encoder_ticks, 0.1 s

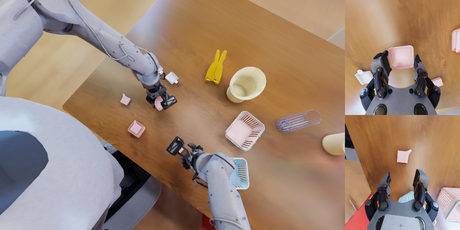R joints -24 -26 -3 -110 -48 -40 38, 292 -176 83, -5 38 -92, 99 15 1, 65. L joints 2 -63 37 -81 34 -27 -18, 372 100 33, -5 -34 -94, -99 13 1, 62. Camera 223 -144 847, 18 18 -97, 73 -68 1
1778,1747,2019,791,1497,1595,2478,65,2068,1335,2465,1125,2437,1738,1838,62

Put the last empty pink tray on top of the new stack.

1765,1715,2009,801,1498,1621,2503,66,2048,1372,2443,1063,2424,1742,1792,48
